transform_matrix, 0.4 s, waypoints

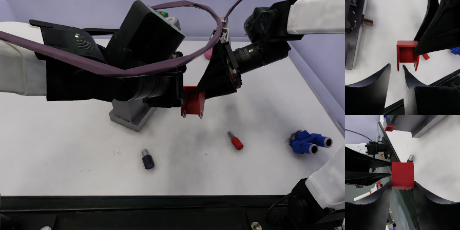R 267 -118 159, -5 90 -44, 32 -40 -86, 41. L 236 -53 169, 69 -44 -57, -32 -90 30, 23. Camera -85 -25 483, 64 -4 -76, -3 -100 3
right matrix: 0.945 0.324 -0.045 0.267 0.180 -0.400 0.899 -0.118 0.273 -0.858 -0.436 0.159; gripper: 0.041
left matrix: 0.647 -0.318 0.693 0.236 0.028 -0.898 -0.439 -0.053 0.762 0.303 -0.572 0.169; gripper: 0.023

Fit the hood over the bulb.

right matrix: 0.941 0.335 -0.045 0.268 0.186 -0.403 0.896 -0.118 0.282 -0.852 -0.442 0.161; gripper: 0.000
left matrix: 0.497 -0.507 0.705 0.270 -0.026 -0.820 -0.571 -0.012 0.867 0.265 -0.421 0.193; gripper: 0.024
